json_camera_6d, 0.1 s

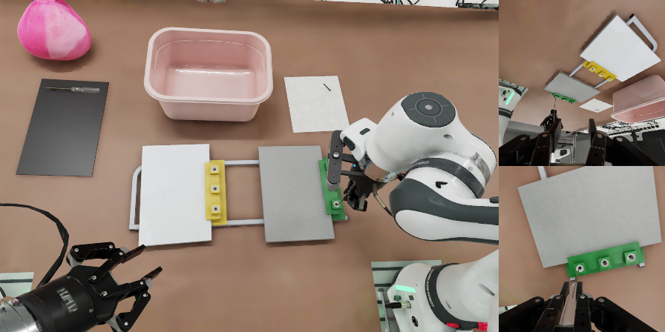R 240 68 785, -5 44 90, 18 -88 44, 10. L -162 149 509, 49 -18 85, -65 -73 22, 38. Camera 859, 10 -37 -92
{"right": {"position": [0.240, 0.068, 0.785], "rotation": [-0.982, -0.187, 0.038, 0.185, -0.881, 0.436], "gripper": 0.010}, "left": {"position": [-0.162, 0.149, 0.509], "rotation": [-0.578, 0.660, 0.479, -0.650, -0.728, 0.219], "gripper": 0.038}}

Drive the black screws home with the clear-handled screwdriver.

{"right": {"position": [0.238, 0.061, 0.782], "rotation": [-0.985, -0.172, 0.022, 0.165, -0.890, 0.425], "gripper": 0.000}, "left": {"position": [-0.162, 0.149, 0.509], "rotation": [-0.579, 0.660, 0.479, -0.649, -0.728, 0.219], "gripper": 0.038}}
